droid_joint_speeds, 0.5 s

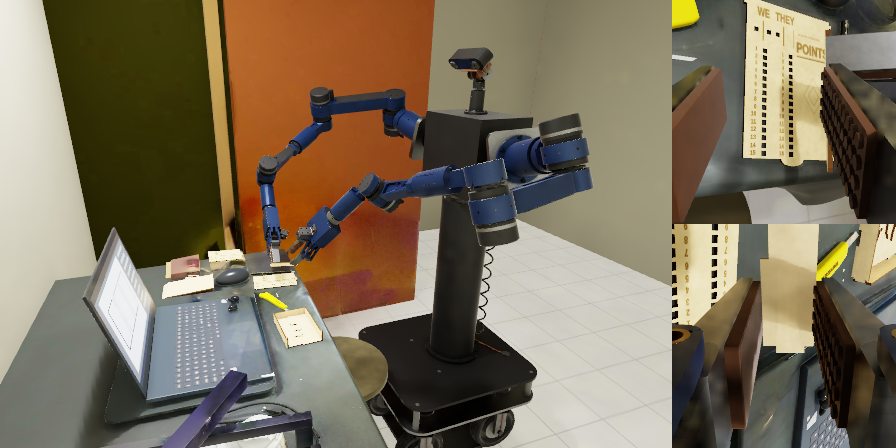R joints -12 62 -53 -22 -44 -1, 588 -69 71, 9 80 -60, -6 60 80, 19. L joints 7 61 -95 -46 41 -109, 548 14 117, 51 -45 -73, -7 -87 49, 35. Camera 824 1152 641, -32 -88 -34, -94 34 0

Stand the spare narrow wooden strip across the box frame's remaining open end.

[-0.05, 0.19, 0.26, 0.34, -0.07, -0.48, 0.78, 0.00, 0.00, 0.00, 0.00, 0.00, 0.00, 0.52]
